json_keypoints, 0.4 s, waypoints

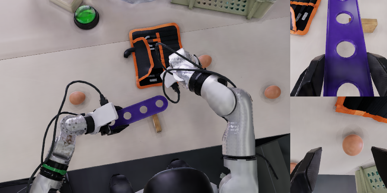R 380 -165 66, 17 -41 -90, 95 31 4, 66. L 265 84 66, 16 -81 -57, -98 -20 1, 52. Camera 68 50 933, 28 -5 -96, -17 -99 0
{"right": {"points": [359.5, -116.5, 173.5, 339.0, -178.6, 64.0, 421.1, -152.2, 67.7]}, "left": {"points": [245.5, 180.6, 134.0, 229.4, 76.7, 66.0, 299.7, 91.2, 65.0]}}

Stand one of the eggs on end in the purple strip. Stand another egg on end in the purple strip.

{"right": {"points": [371.6, -131.1, 180.7, 358.5, -196.5, 72.2, 439.1, -168.5, 79.4]}, "left": {"points": [256.6, 156.7, 130.4, 238.6, 55.2, 61.0, 302.4, 64.8, 60.4]}}
